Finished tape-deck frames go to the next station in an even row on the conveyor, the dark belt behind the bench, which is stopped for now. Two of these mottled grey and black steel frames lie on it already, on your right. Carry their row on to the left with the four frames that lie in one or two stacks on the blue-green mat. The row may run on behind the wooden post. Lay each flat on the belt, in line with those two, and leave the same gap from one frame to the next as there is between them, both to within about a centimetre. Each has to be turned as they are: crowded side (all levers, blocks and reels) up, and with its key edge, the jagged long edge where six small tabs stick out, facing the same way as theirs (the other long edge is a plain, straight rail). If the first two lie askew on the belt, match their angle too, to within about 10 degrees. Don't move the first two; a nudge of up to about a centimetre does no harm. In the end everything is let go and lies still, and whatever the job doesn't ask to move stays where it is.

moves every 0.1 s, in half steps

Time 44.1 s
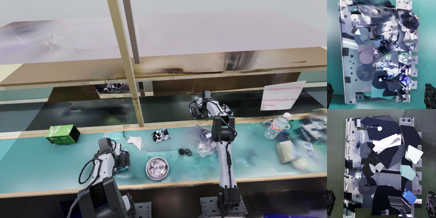C546 R562711440485588545596502529093 L431701337498595532598495519093

R500474494 L482512497503496510500
R483444483494490496500 L482516497503496510500
R468416472490478493500 L482516499501496510500
R433416444487452489500 L478504503503494510500
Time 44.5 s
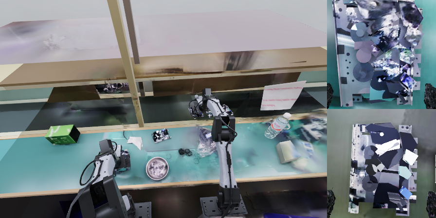C546 R561704440484588545594499534093 L431704336498595532598495519093

R397436413479428485500 L478498505503494510500
R369470381471410486500 L480496501503494510500
R358460375475400488500 L480498499501494510500
R361446381482398497500 L480498499501494508500
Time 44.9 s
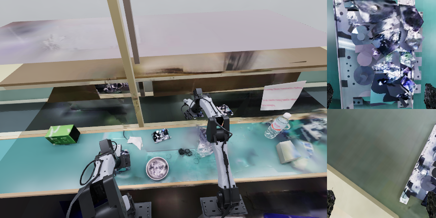C546 R543705427477594525572499569093 L431704337498595533598496519093

R369436383488398501500 L480498497501494508500
R373428386493398510500 L480498497501494508500
R373426384495396514500 L480496499501496510500
R371430382497396520500 L482496499501496510500
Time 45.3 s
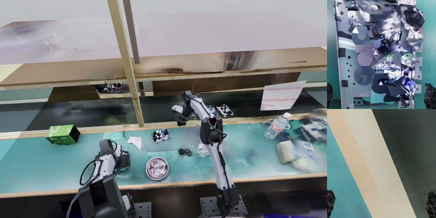C546 R523704413468595507530503595093 L431704336498595532598496519093

R371434382496398524500 L482496499501496510500
R385450386496408526500 L482496499501494508500
R398464395496418528500 L480496499501494508500
R424490409494436524500 L482496499501494508500
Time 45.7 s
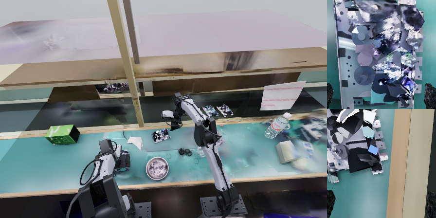C546 R504701401459591493484501599093 L431704336498595532598496519093

R445508418491450519500 L482496499501496508500
R468510440491468515500 L482496499501494510500
R476494464497480514500 L482496499501494510500
R483480477497488512500 L482496499501494508500
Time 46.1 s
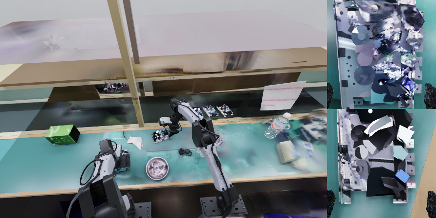C546 R500707395458589483469503595093 L431704336498595532598496519093

R485470479497492510500 L480496499501494508500
R487466479496494508500 L480496499501494508500
R489466477494496508500 L482496499501494510500
R490466475494498508500 L482496499501494510500
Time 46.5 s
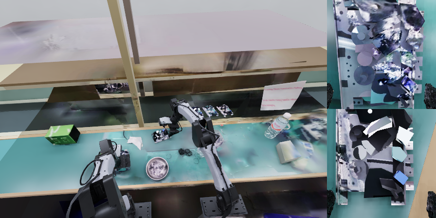C546 R500708395457589484467501594093 L431704336498595532598496519093

R490466475494498508500 L482496499501494510500
R490468475494498506500 L480496499503494508500
R492464475494498506500 L480496499503494508500
R492464475494498506500 L484496499501496508500
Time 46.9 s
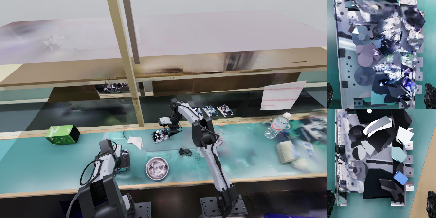C546 R500708395457589484467501594093 L431704337498595533598496519093

R492464475494498506500 L484494499501496508500
R492464475494498506500 L484494499501496508500
R492464475494498506500 L486494499502496506500
R491466477494498506500 L486494499502496506500
R493470480494498504500 L486494499502496506500
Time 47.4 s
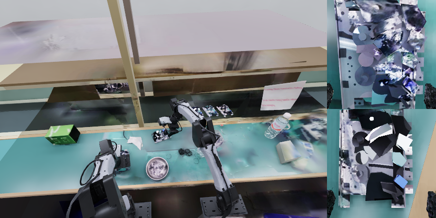C546 R499706394455588483467501594093 L431704336498595532598496519093

R497478482494498502500 L486494499502496506500
R501488486494498500500 L486494499502496506500
R503488488 L488494499502496506500
R501488490 L490494499502498506500
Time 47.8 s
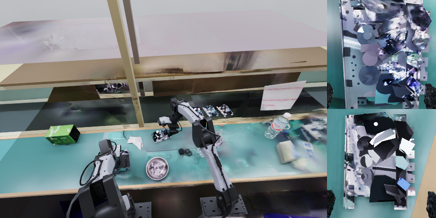C546 R498705393454587482466502594093 L430704336496595532598497520093

R501490492 L494494502
R501488492 L496494502
R501490492 L496494502
R501490492 L496494504
R501490492 L498494504
R501488492 L498494504
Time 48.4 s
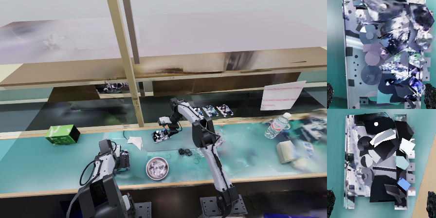C546 R499705393454587482466502594093 L429704336495595532598498520093

R501490492 L498494502
R500490494 L498494502
R500490496 L498494502
R500490496 L498494502
R494496496 L498494502
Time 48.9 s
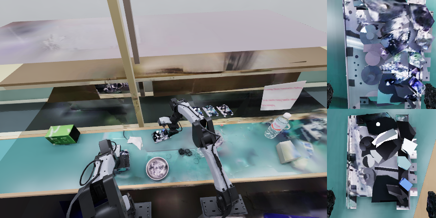C546 R499705393455587481466503594093 L429704336495595532598499520093

R488504493 L498494502
R488516493
R490530495
R494530500
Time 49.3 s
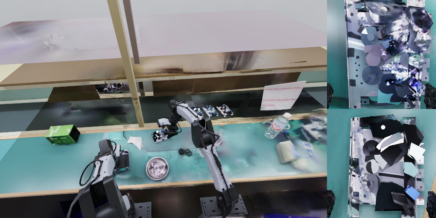C546 R497708391455587479465504593093 L429704336494594533598499520093

R496522506
R497512510
R497508508
R498506506
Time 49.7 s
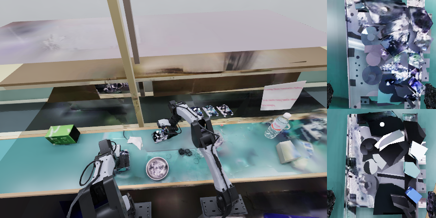C546 R497709391455587480465503593093 L429704336494594533598499520093

R498506504
R498504504
R498504504
R500504504
R500504504
R500504504
R500504504
R498504504
R500504504
R500504502
R500504502
R500504502
R500504502
R500504500
R500504500
R500504500
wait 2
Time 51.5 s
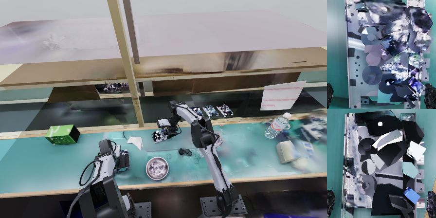C546 R497710392455587481465502594093 L429703336494594533598499520093

hold
R500502500498502500460 L500504500
R500502500500500500460 L500508502
R500502502500500500460 L500506500500500500460
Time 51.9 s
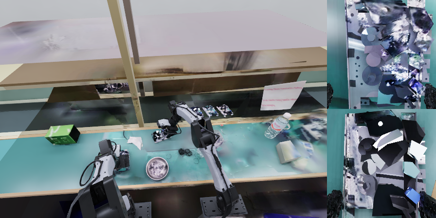C546 R497710391455587481465503594078 L429704336494594533598499520085

R500502502500500500460 L500506500500500500460
R500502502500500500460 L500504498500500500460
L500504500500500500460
L500504500500500498460
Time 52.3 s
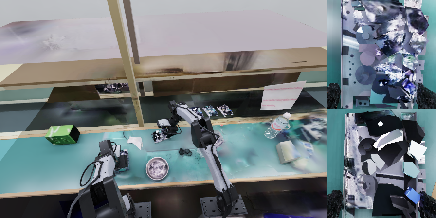C546 R497710391455587481465503594078 L429704336494594534598499520078

L500504500
R500490502 L500504500
R500478502 L500504500
R507448510500508500490 L500492500
R517422515500516500490 L500480498
R544418537498544500490 L506448502
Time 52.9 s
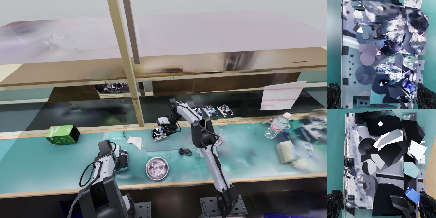C546 R496705393453587483469502595078 L429704336494594533598499521078

R569420554496568500490 L512418507
R591432578498590500490 L542396539500502500490
R596450598504600498490 L574396563500504500490
R589472608506604496490 L611430579496504496490
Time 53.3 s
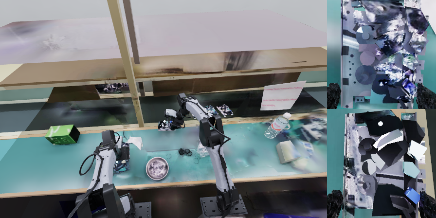C546 R509697402451587499510507599078 L435689345494592538599501514078

R581486611506606496490 L619466582490498493490
R577486619508608497490 L617494586488492495490
R578478623512610497490 L614498593490490497490
R578472627514608495490 L614492603498488500490
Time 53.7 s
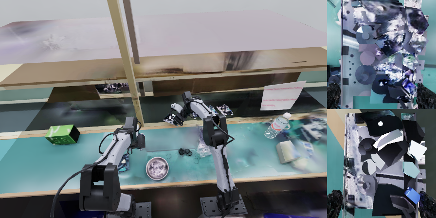C546 R519699414459589519556508582078 L456688360497594533600500509078

R578474627514606495490 L613492609500488500490
R572478623516596495490 L602518597500490500490
R567498618514586495490 L591546586500490500490
R562530594508574495490 L562572560500492500490
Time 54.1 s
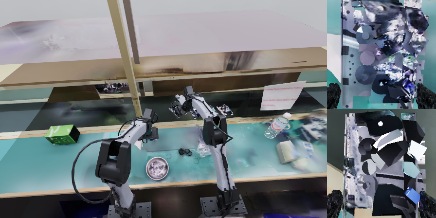C546 R526694429471588538585505552078 L472693374497595531600500509078

R559546578504562492490 L545582549502492500490
R551544553503546492490 L528570538506492498490
R541530545506532492490 L518562529508494499490
R536516532506522492490 L515550517506496500490
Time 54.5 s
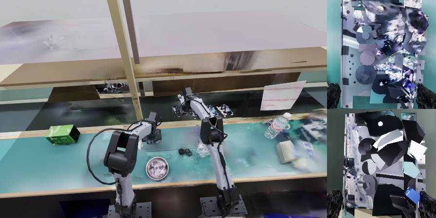C546 R529700433479589541593506535078 L475705378497595532599500511078

R532508532508516493490 L513540513
R530508530510512493490 L513524511504498500517
R530508530511510491490 L512516507502498500517
R530508530511510491490 L510512503500498502515
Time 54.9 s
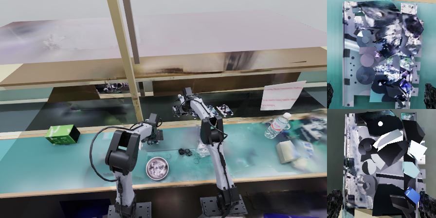C546 R529700434480589541594506533078 L476707380497594535599499511093

R528508530511510491490 L508516497
R528508530510508493490 L508516495
R528508530508508493490 L508516493
R528508530510508493490 L508516493
R526508530510508493490 L508516493
R526508530510508493490 L508516493
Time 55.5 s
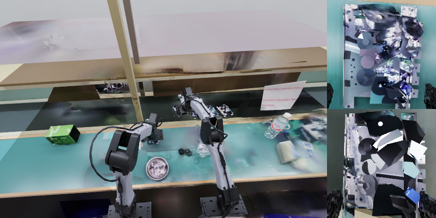C546 R530700434480589541594506533078 L476707381497594535599499511093

R526508530510508493490 L508516493
R526508530510508493490 L508502493
R526508530510508493490 L504484494
R524508526508508493490 L495440492
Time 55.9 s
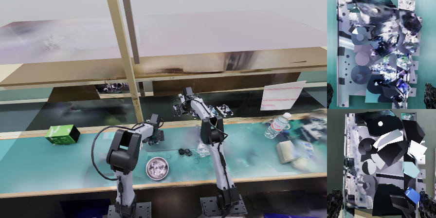C546 R531700436482588544595504532078 L477708380496594533599500511093

R517510519504506494490 L487402487500498500500
R509510511 L455382459508496501500
R501504508 L424370429514494501500
R497494508 L394402399518494503500
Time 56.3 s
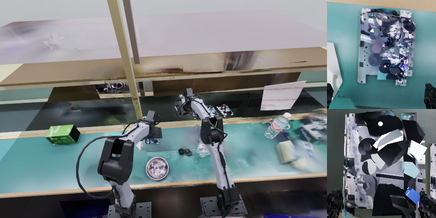C546 R533703436484589543595502530078 L472692375497592539599498514093

R497490508 L373448384514494507500
R497488508 L371486378511496509500
R497490508 L379492390516500507500
R497490508 L390486405524504506500
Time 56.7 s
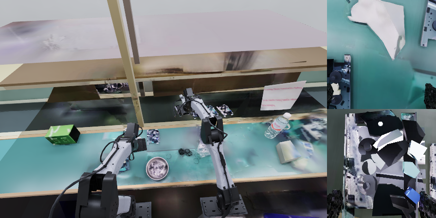C546 R533703436484589544595502530078 L449691353488590542597502523093

R497488508 L399482413528506504500
R497488508 L418498429526512502500
R497488508 L434512438522514501500
R497488508 L462528464518518501500
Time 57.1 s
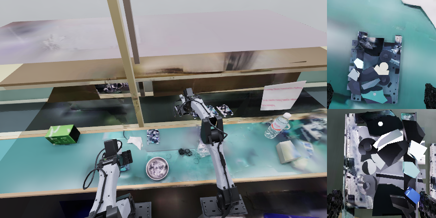C546 R533703436484589544595502530078 L432693337484586548595501530093

R497488508 L481536483518522501500
R497490508 L498524504516522501500
R498496504 L505512516518520501500
L504492524518516501500
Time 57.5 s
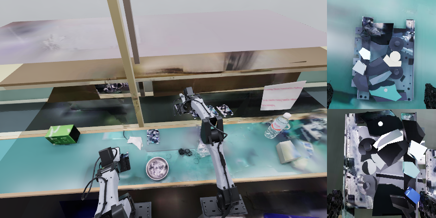C546 R533700438484588546596502530078 L430700334486585550597501525093

R498506498 L507490520514512501500
R498506498 L505488516512508499500
R498506498 L507490512510508499500
R498506498 L507492510508508499500
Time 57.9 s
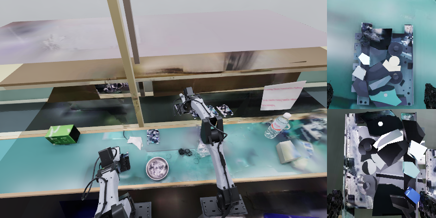C546 R533701438485588546596501529078 L429699335486584553597501524093

R498506498 L507492508508508499500
R498504498 L507494508508508499500
R498504498 L507494508508508499500
R498504498 L507492508508508499500
R498504498 L507492508508506499500
R498504498 L507492508508506497500
R498504498 L507492508508506497500
R498504498 L507492508508506497500
R498504498 L507492508508506499500
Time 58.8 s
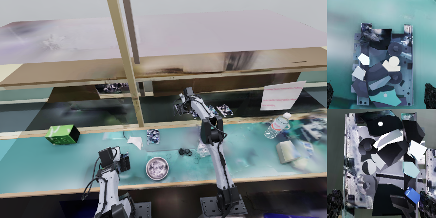C546 R533701438485588546596501529078 L430700336487584553597501523093

R498504498 L507492508508506499500
R498504498 L506494506506506498500
R498504498 L506492506506506498500
L506492506506506498500
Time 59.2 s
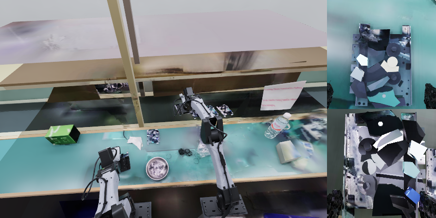C546 R533701438485588545596501529078 L430700336488584553597500522093

L504492506506504498500
L504492506506504500500
L504492506506504500500
L504492506506504500500
L504492506506504500500
L504492506506504500500
L504494506506504500500
L504494504504504500500
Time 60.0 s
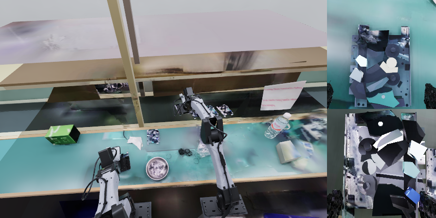C546 R533701438485588545596501529078 L430699336488583554598500522093

L504494504
L502494504
L502494504
R498516498 L502494502494502498500
R496530498 L504494502486502495500
R496550498498500498490 L506496498466502492500
R498562498 L508496495449502489500
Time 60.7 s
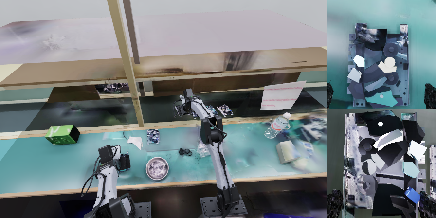C546 R534705437485588544596501529078 L431699337492588548598498520093

R498554502 L509500489441500488500
R496544502 L508510474439498490500
R496526504 L508518464450496493500
R494514504 L506518462460494495500
